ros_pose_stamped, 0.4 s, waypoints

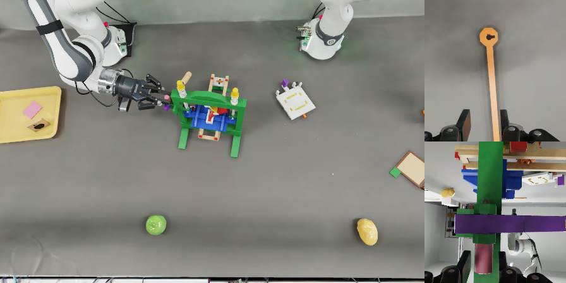R 388 -154 260, 18 96 -24, -98 18 -1, 29. L 438 915 109, 1 2 -100, 23 97 2, 31. Camera 827 39 1061, -32 -4 -95, 0 100 -4
right_pose: {position: {x: 0.3879, y: -0.1544, z: 0.2595}, orientation: {x: -0.507, y: 0.601, z: 0.392, w: 0.478}}
right_gripper: {position: 0.0290}
left_pose: {position: {x: 0.4381, y: 0.9150, z: 0.1086}, orientation: {x: 0.114, y: 0.993, z: 0.010, w: 0.004}}
left_gripper: {position: 0.0315}

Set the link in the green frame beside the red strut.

right_pose: {position: {x: 0.3874, y: -0.1852, z: 0.2728}, orientation: {x: -0.516, y: 0.597, z: 0.393, w: 0.472}}
right_gripper: {position: 0.0292}
left_pose: {position: {x: 0.4419, y: 0.9203, z: 0.1079}, orientation: {x: 0.092, y: 0.996, z: 0.003, w: 0.013}}
